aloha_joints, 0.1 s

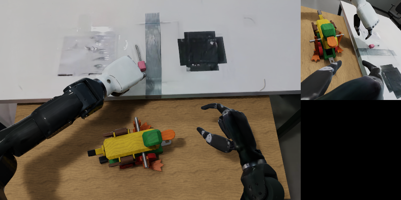R joints -11 1 -14 -23 -42 5 43, 435 -137 128, 36 78 -52, 91 -17 38, 45, tips 0 96 172, 1 159 187, -13 98 116, -31 103 119, -51 105 116. L joints -59 33 -61 17 44 -1 -17, 565 51 59, 14 -25 -96, 58 -76 29, 37, tips 37 89 175, 37 143 185, 37 94 119, 53 96 115, 70 102 112. Camera 126 -17 905, 42 2 -91, 4 -100 0
[-1.032, 0.583, -1.067, 0.292, 0.768, -0.011, -0.289, 0.44, 0.037, 0.089, 0.175, 0.037, 0.143, 0.185, 0.037, 0.094, 0.119, 0.053, 0.096, 0.115, 0.070, 0.102, 0.112, -0.185, 0.025, -0.249, -0.401, -0.731, 0.085, 0.742, 0.51, 0.000, 0.096, 0.172, 0.001, 0.159, 0.187, -0.013, 0.098, 0.116, -0.031, 0.103, 0.119, -0.051, 0.105, 0.116]

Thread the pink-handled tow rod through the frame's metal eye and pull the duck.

[-1.111, 0.513, -1.102, 0.422, 0.818, -0.023, -0.298, 0.51, 0.037, 0.089, 0.175, 0.037, 0.143, 0.185, 0.037, 0.094, 0.119, 0.053, 0.096, 0.115, 0.070, 0.102, 0.111, -0.179, 0.063, -0.282, -0.314, -0.705, 0.064, 0.657, 0.48, 0.000, 0.096, 0.172, 0.001, 0.159, 0.187, -0.013, 0.098, 0.116, -0.031, 0.103, 0.119, -0.051, 0.105, 0.116]
